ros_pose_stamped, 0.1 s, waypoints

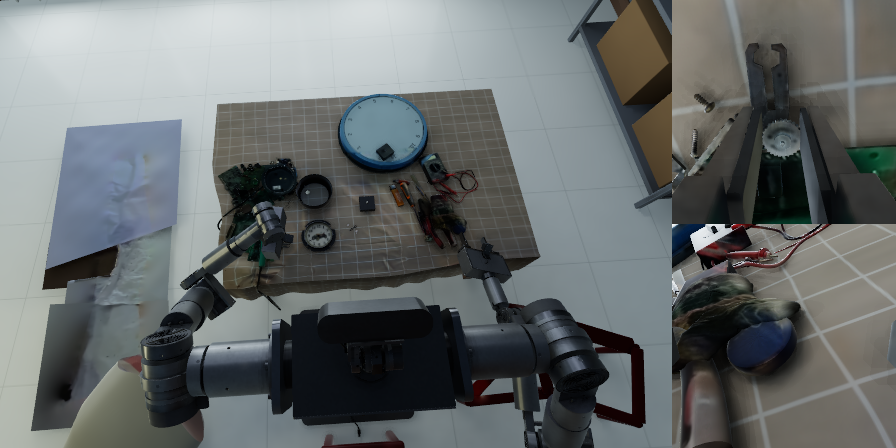R 366 -423 50, 92 -1 -38, -15 -93 -34, 80. L 397 240 24, 0 0 -100, -99 17 0, 14. Camera -8 48 1213, 37 -1 -93, -6 -100 -2
right_pose: {position: {x: 0.3657, y: -0.4227, z: 0.0503}, orientation: {x: -0.816, y: 0.161, z: -0.546, w: 0.103}}
right_gripper: {position: 0.0800}
left_pose: {position: {x: 0.3972, y: 0.2397, z: 0.0244}, orientation: {x: -0.646, y: 0.763, z: 0.002, w: 0.001}}
left_gripper: {position: 0.0141}

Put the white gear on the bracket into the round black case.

right_pose: {position: {x: 0.3657, y: -0.4247, z: 0.0493}, orientation: {x: -0.816, y: 0.162, z: -0.546, w: 0.103}}
left_pose: {position: {x: 0.3979, y: 0.2384, z: 0.0401}, orientation: {x: -0.647, y: 0.763, z: -0.004, w: 0.002}}
left_gripper: {position: 0.0000}
